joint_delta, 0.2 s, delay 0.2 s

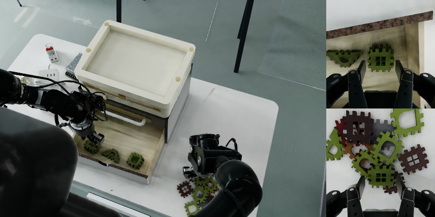R joints 76 -18 -30 59 -56 42 -12, 376 -251 34, 3 -5 -100, -39 92 -6, 61. L joints -86 14 37 -73 20 -30 28, 350 180 78, 0 1 -100, 15 99 1, 57. Camera 7 -235 1115, 47 17 -86, 35 -94 0

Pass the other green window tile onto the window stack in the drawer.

R481520495466489493517500 L379538537416430479507501
